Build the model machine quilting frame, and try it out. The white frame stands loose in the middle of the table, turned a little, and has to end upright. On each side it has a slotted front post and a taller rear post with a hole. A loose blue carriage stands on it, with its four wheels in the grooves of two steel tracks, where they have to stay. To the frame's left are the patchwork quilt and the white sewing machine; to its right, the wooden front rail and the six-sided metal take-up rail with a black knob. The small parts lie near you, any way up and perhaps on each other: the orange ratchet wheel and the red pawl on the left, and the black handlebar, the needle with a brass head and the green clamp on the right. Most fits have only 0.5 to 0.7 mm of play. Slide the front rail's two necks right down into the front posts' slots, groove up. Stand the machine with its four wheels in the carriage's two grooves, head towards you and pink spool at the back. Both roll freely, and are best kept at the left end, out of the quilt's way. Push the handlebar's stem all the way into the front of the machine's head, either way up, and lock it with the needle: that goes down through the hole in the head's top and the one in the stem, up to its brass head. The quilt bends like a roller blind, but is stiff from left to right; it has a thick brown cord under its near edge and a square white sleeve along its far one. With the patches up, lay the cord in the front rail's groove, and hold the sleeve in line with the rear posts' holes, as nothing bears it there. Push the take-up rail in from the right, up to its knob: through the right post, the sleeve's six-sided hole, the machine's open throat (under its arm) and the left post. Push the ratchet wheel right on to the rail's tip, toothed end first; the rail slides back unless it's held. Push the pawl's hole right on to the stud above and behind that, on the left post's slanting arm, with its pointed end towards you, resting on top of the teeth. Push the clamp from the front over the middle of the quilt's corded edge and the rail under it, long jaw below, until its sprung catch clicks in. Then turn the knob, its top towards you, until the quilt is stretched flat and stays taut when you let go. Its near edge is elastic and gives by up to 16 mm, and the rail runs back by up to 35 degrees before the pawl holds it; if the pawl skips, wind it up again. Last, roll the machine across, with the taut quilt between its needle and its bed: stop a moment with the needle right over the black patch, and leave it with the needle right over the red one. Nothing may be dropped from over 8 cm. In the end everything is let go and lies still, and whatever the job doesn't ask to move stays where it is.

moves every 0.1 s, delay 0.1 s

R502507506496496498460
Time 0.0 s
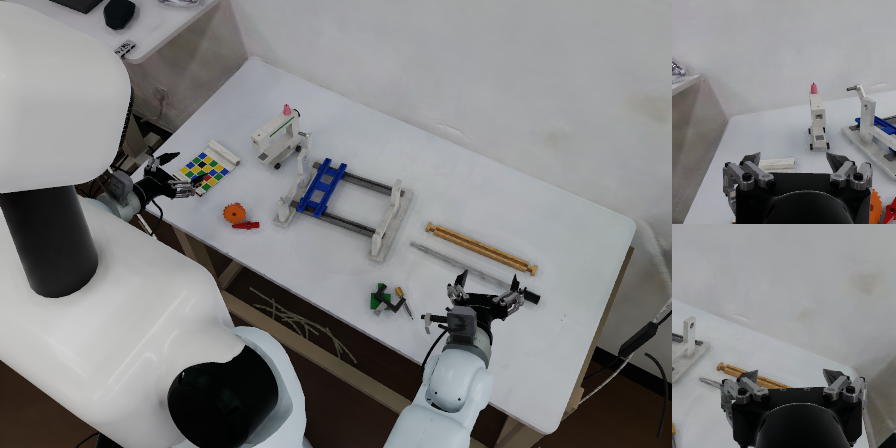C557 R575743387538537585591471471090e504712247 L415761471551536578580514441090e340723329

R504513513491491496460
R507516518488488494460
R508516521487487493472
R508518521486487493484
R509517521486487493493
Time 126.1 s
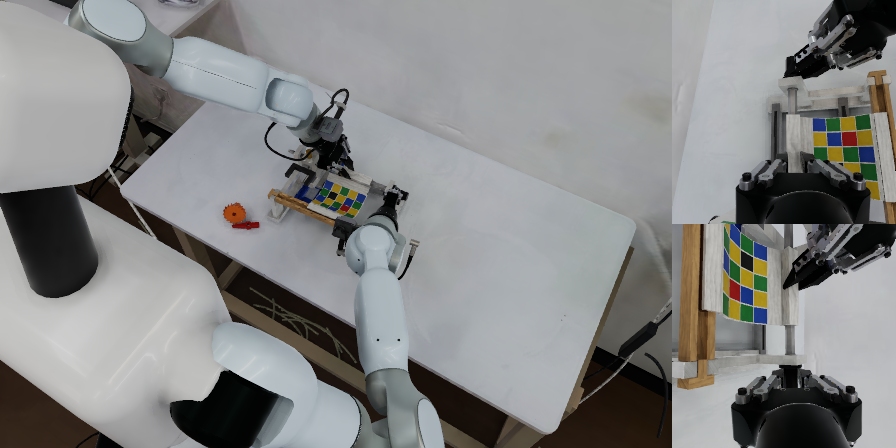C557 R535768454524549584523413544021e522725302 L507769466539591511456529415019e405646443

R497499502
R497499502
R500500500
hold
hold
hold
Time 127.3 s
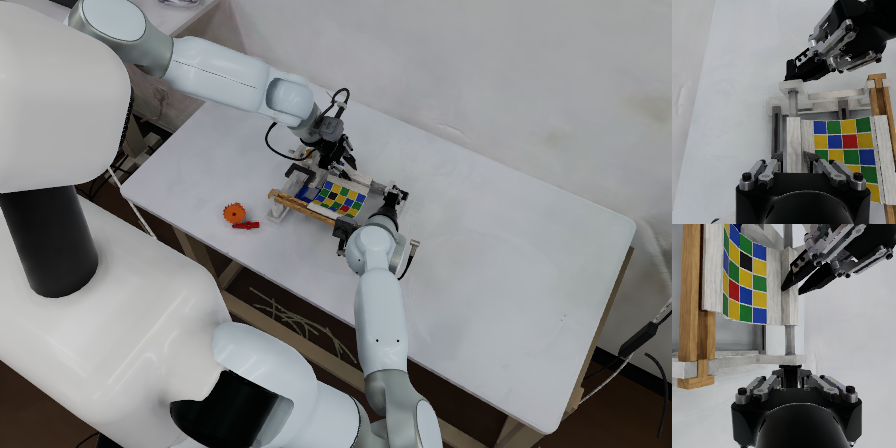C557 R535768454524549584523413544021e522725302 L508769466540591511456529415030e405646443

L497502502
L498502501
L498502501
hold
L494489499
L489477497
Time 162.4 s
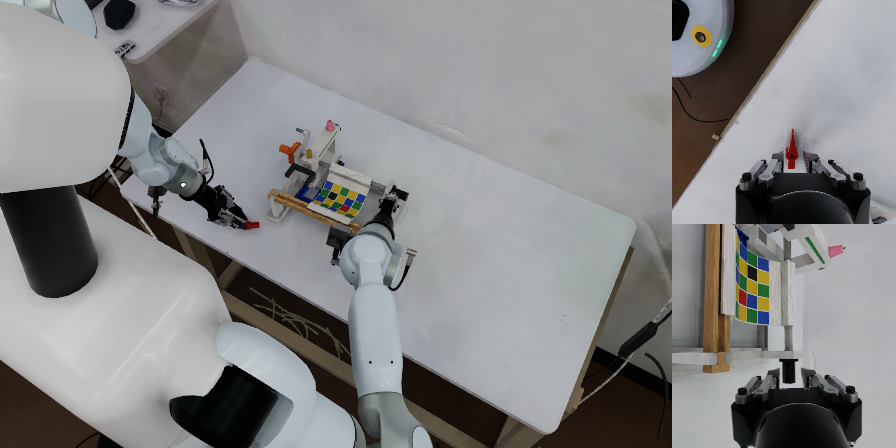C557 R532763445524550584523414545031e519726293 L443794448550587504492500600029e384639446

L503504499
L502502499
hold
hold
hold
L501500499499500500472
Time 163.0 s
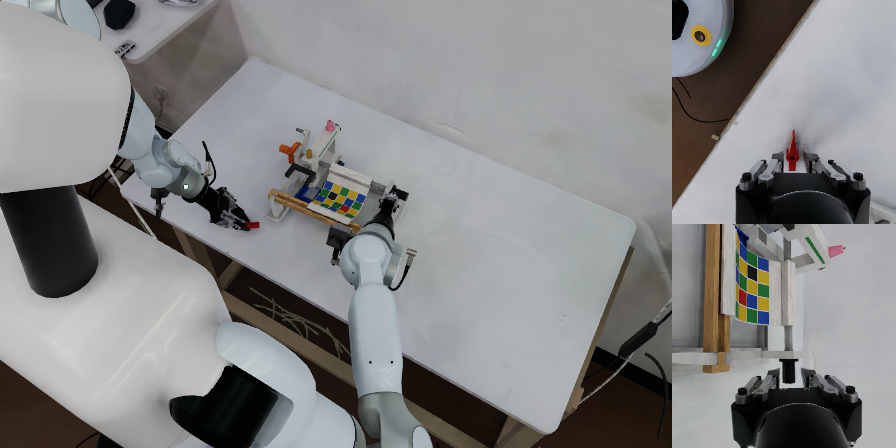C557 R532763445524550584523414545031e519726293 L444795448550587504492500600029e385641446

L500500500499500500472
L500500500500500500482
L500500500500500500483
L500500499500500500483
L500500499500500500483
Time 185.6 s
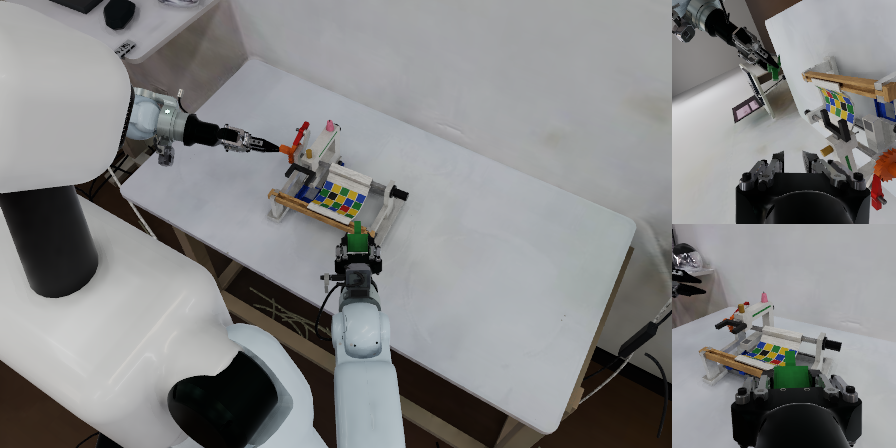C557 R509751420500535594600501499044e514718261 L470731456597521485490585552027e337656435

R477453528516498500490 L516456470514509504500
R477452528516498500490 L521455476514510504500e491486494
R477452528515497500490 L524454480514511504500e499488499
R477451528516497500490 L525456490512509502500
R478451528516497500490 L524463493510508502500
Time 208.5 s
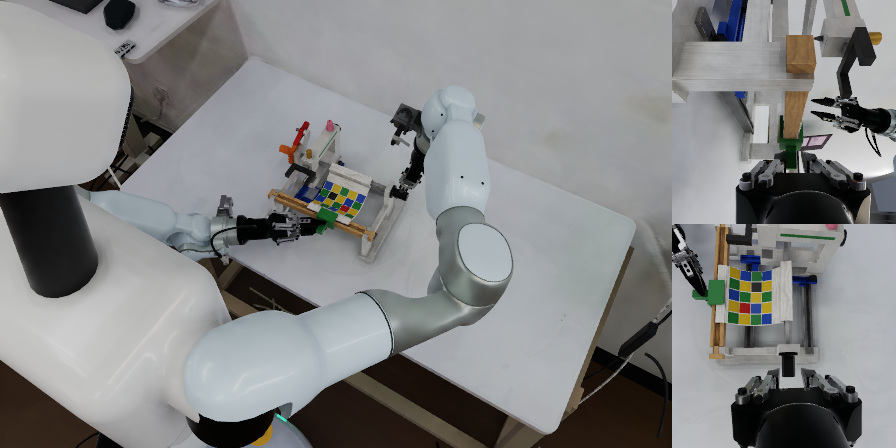C557 R538758450482596521546490588032e546676345 L493772432600499504499400500023e351712415

hold
L492500499
L485500499
L482502500
L489501500
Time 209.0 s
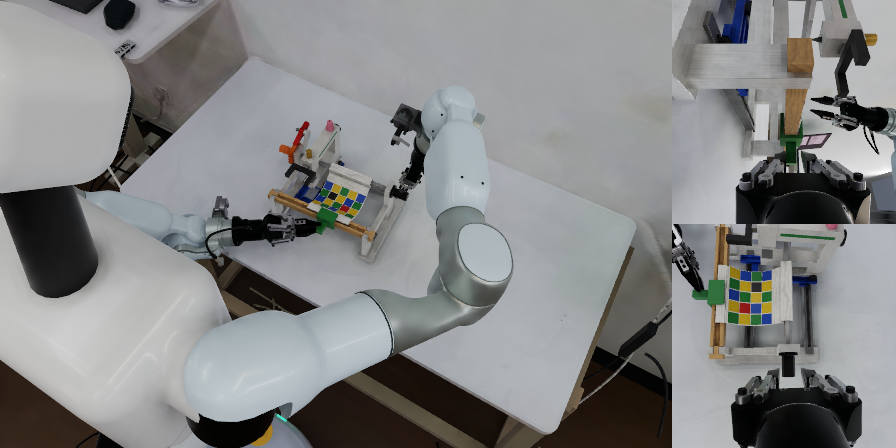C557 R538758450482596521546490588032e546676345 L489773432600499503499400500023e349711414

L492500500
L491499500
L490501500
L491501499
L492500499
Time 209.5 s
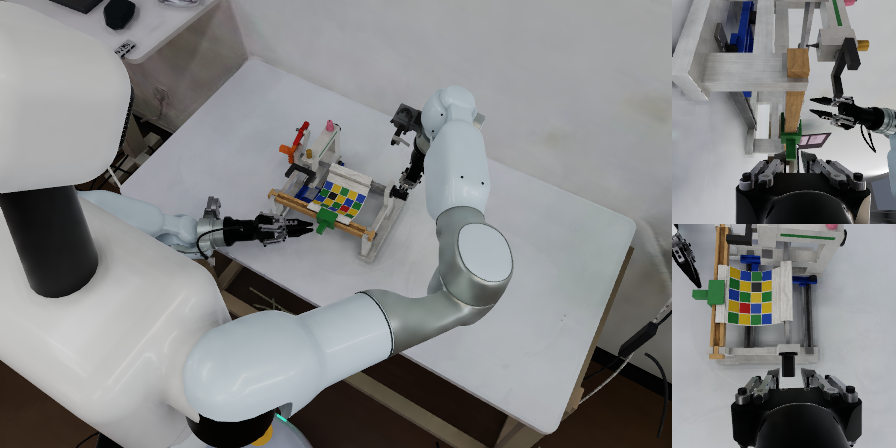C557 R538758450482596521546490588032e546676345 L485773432600499503499400500023e346710414

L491500500
L493500501
L496501501
hold
hold
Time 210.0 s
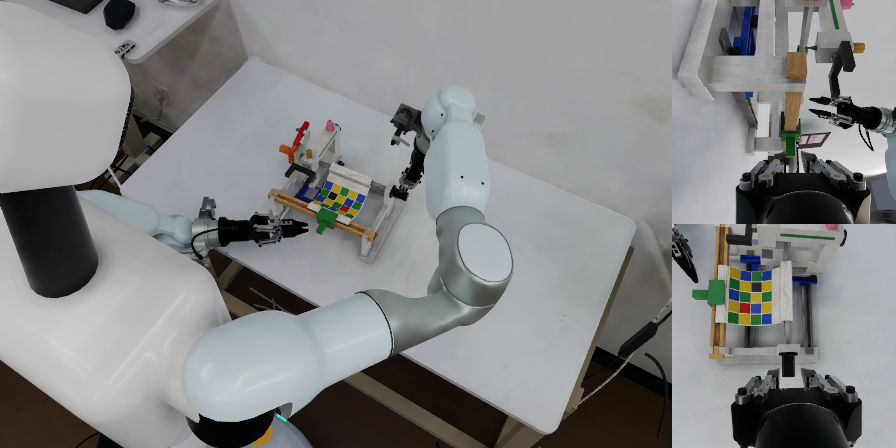C557 R538758450482596521546490588032e546676345 L483773432600499503499400500023e345709414

hold
R501499499
R502499497
R502499497
R503500498
R502500499
R502500499
R502500499
R502500499
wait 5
R498509502
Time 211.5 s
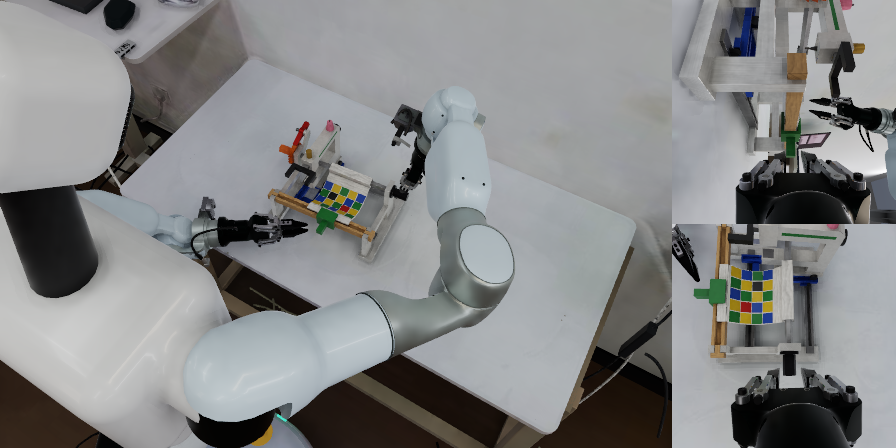C557 R538758449482596521546490588032e546676345 L482773432600499503499400500023e344709414

R497517503
R494518503
R494516503
R495513503
R496512502
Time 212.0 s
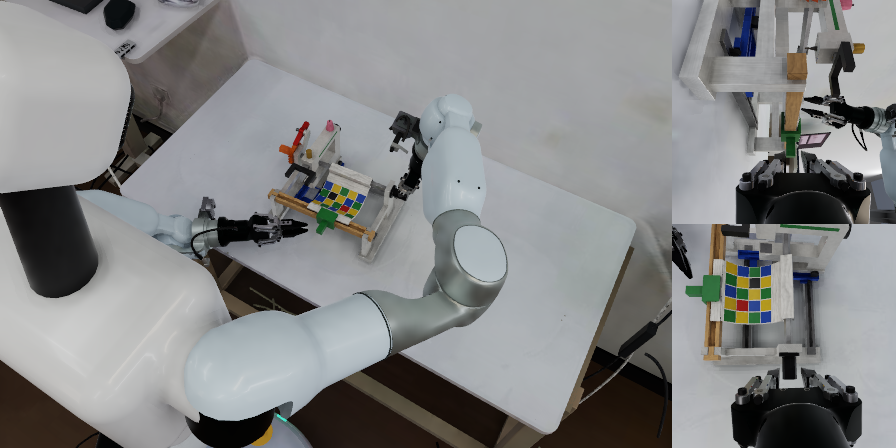C557 R537764450481596521547490588032e544678346 L482773432600499503499400500023e344709414

R497510502
R497507502
R497507502
R497508503
R497509502
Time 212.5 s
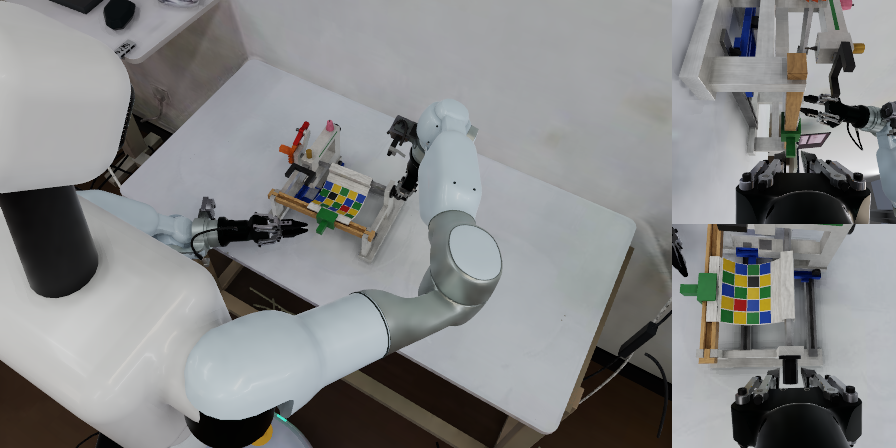C557 R536768451481596521547490588032e543680347 L482773432600499503499400500023e344709414

R497506501e500498502
R498503501e501496501
hold
R500498502
R499499502
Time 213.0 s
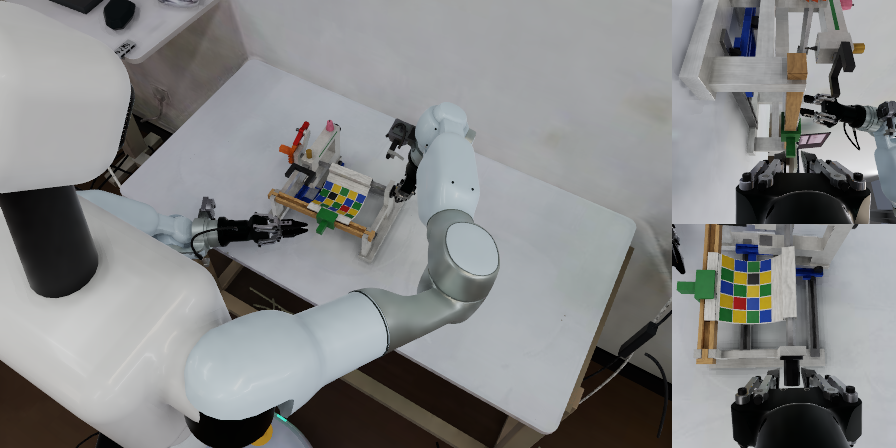C557 R536770451481596521547490588032e543680348 L482773432600499503499400500023e344709414

R499499502
R499499502
hold
hold
R500500500500500500468
R500500500500500500468
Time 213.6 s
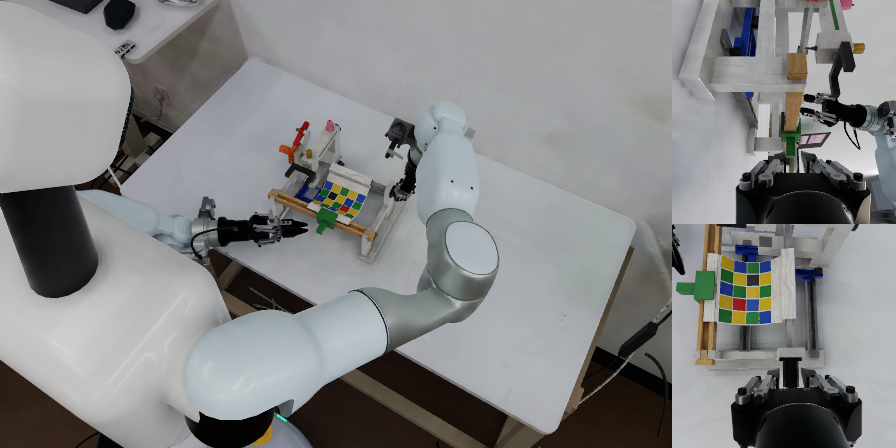C557 R536769451482596521546490588021e543680347 L482773432600499503499400500023e344709414

R500500500500500500479
R500500500500500500479
R500500500500500500479
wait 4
R499500501507500496490
R499500501514500493490
R499500500517500492490
R499500500517500492490
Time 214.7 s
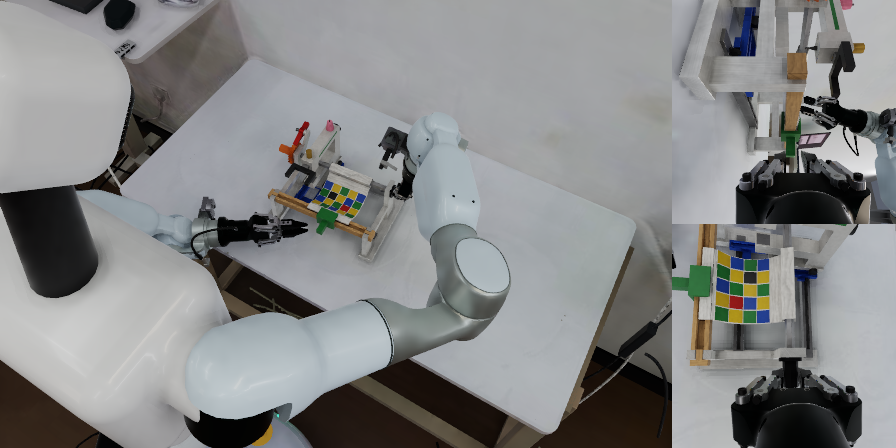C557 R536769452490593535545473585021e547682339 L482773432600499503499400500023e344709414

R499500500517500492490
R499500500517499492490
R499500499516499492490
R499500499516500492490
R498500499516500492490
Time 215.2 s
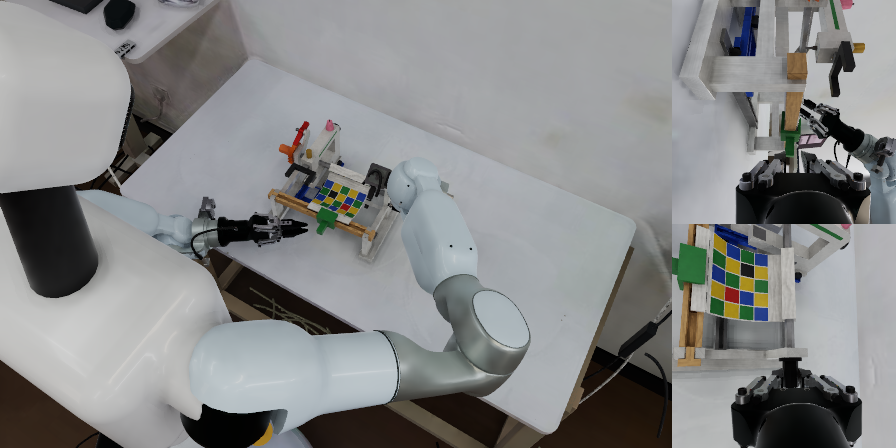C557 R536769453503580561538443573021e550689322 L482773432600499503499400500023e344709414

R498500498516500492490
R498500498516500492490e494520474
R498500498516500492490e492521476
R498501498516500493490
R498501498516499493490
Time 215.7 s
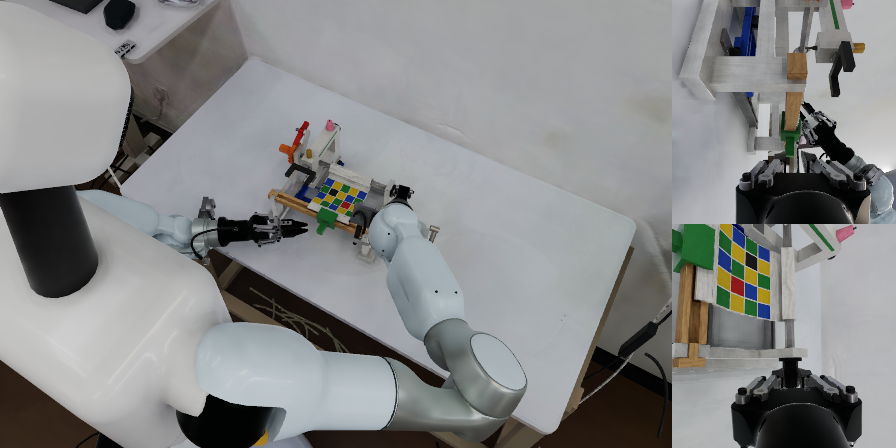C557 R537769453514557581528419552021e547697311 L482773432600499503499400500023e344709414

R498501498516499492490
R498501498516500492490
R498501499515500492490
R498501499515500492490
R498501499516500492490e482524496
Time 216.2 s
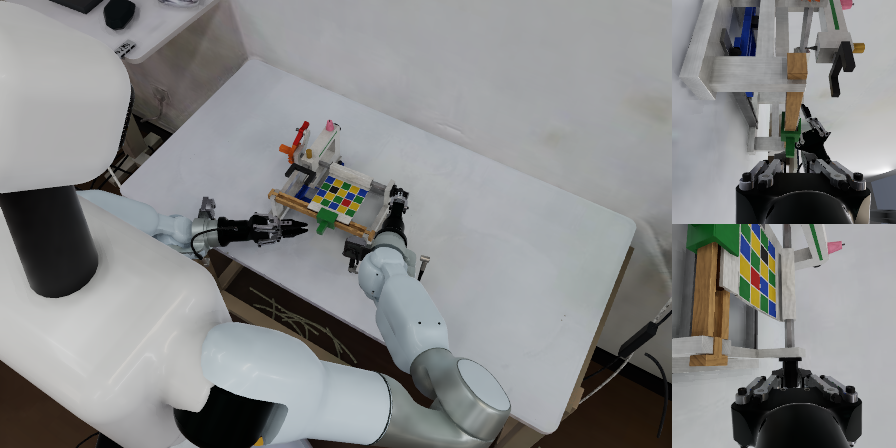C557 R537768453520529594514405527021e542706306 L482773432600499503499400500023e344709414

R498501499516500492490e479525498
R498501499516500492490
R498501500516500492490
R498502500509500495490
R498502500
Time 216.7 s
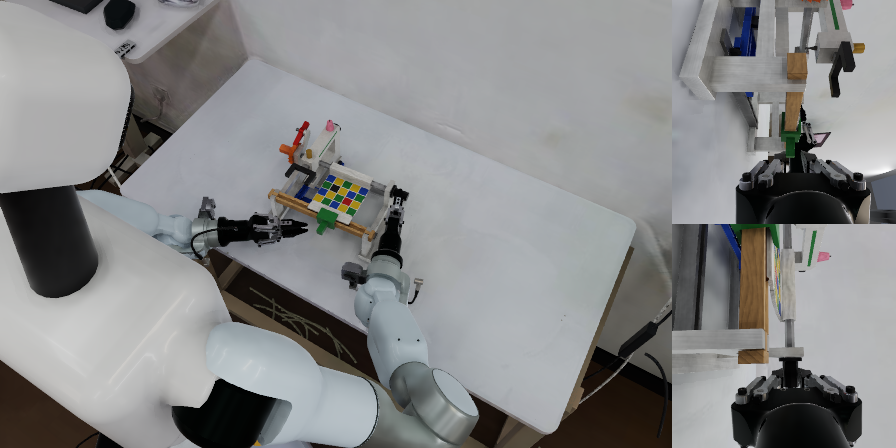C557 R537767453521501598501400501021e535714306 L482773432600499503499400500023e344709414

R498502500494500503490
R498502500489500506490
R499502499486500508490
R499502499486499508490
R499502499486499508490
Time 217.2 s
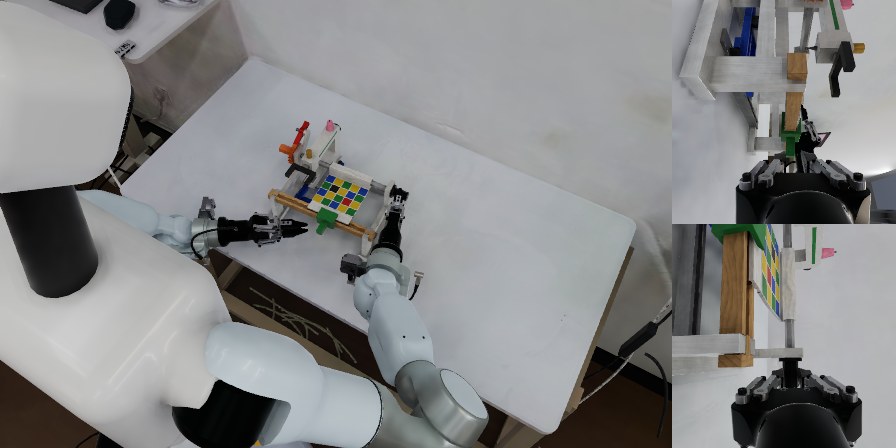C557 R537768453521520596510402518021e538710305 L482773432600499503499400500023e344709414

R499502499486500507490
R499501499491500504490
R499501499497499501490
Re498503497
Re497504497
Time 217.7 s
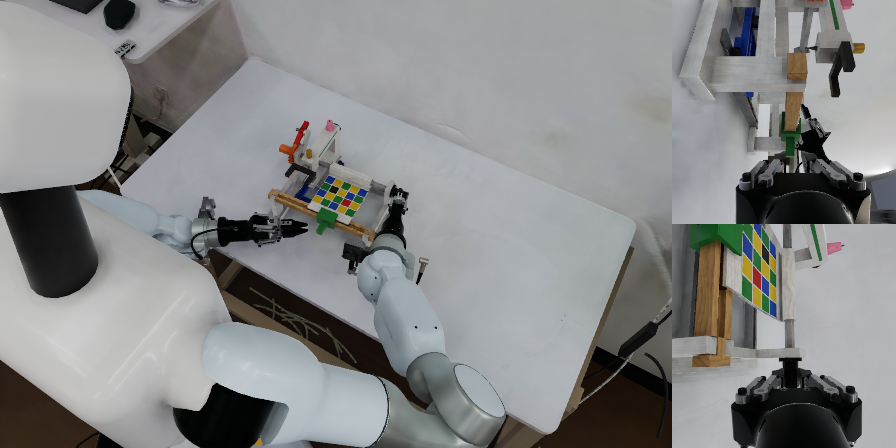C557 R537768453519533593516406530021e542706305 L482773432600499503499400500023e344709414

hold
hold
R499501500500500501514
R499501500500500501511
R499501500500500500509
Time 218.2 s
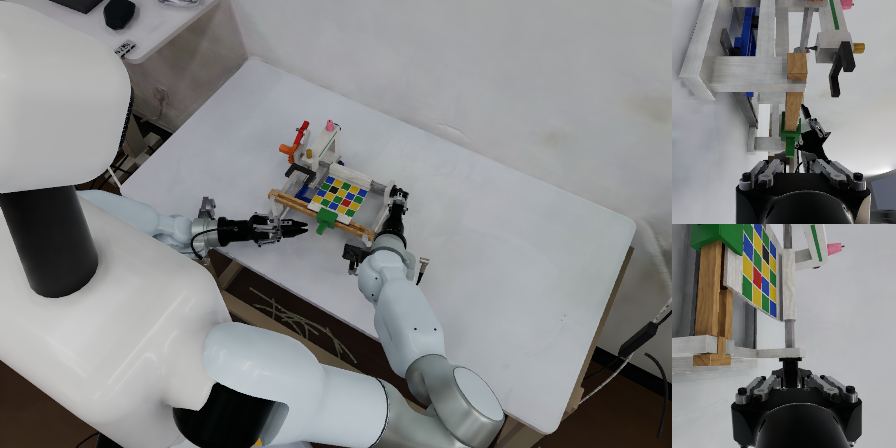C557 R536768453518533593516406530030e542706304 L482773432600499503499400500023e344709414

hold
hold
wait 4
R501500499493500504500
R501501499487500507500
R502497500485500508500
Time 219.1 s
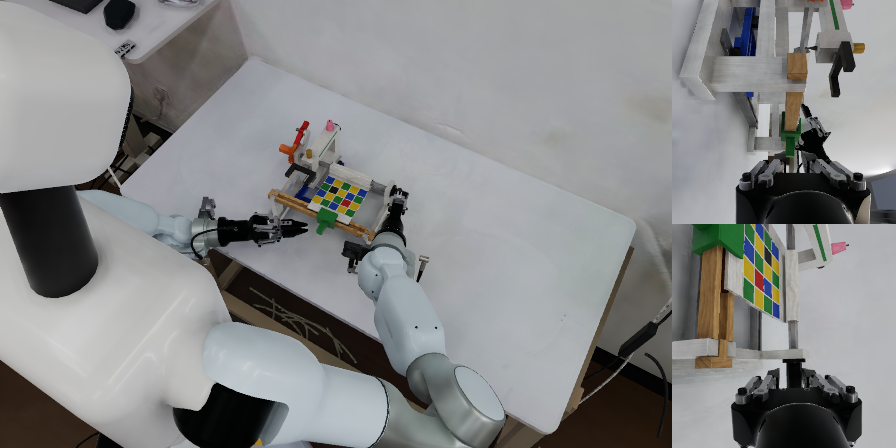C557 R536769453517542589521410539032e543705306 L482773432600499503499400500024e344709414

R502497500485500507500
R502497500485500507500
R502497500486501508500
R502497501486501508500e504491516
R502497501485500508500
